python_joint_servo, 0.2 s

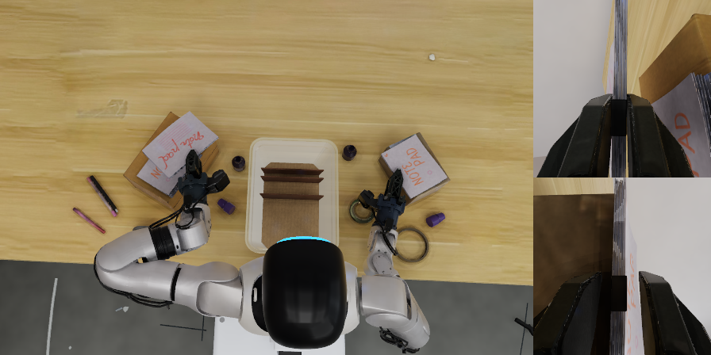R joints 21 -28 23 -18 -63 39 -12, 293 -235 93, 97 -26 -1, 1 0 100, 20. L joints -32 86 -57 -56 -41 67 49, 298 229 172, 96 15 -25, -22 -18 -96, 7. Camera -42 50 1091, 30 2 -95, 3 -100 -1
right.servo_j([0.369, -0.496, 0.396, -0.320, -1.105, 0.672, -0.215])
right.gripper.move(0.020)
left.servo_j([-0.558, 1.503, -1.003, -0.970, -0.713, 1.177, 0.848])
left.gripper.move(0.007)

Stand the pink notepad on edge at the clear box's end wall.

right.gripper.move(0.021)
left.servo_j([-0.714, 1.706, -0.764, -0.995, -1.044, 0.951, 0.483])
left.gripper.move(0.000)
